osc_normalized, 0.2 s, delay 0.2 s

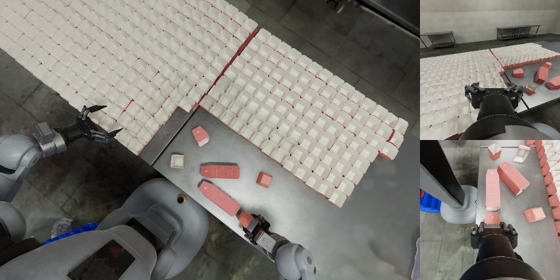R 300 -284 35, 0 34 -94, 100 1 0, 52. L 308 344 190, 80 -21 -57, -27 -96 -3, 102. Camera 355 -54 975, 12 9 -99, 61 -79 0

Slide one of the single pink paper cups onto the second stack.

[0.009, 0.120, -0.025, 0.001, 0.001, -0.004, 0.17, 0.000, 0.000, 0.000, 0.000, 0.000, 0.000, -1.00]
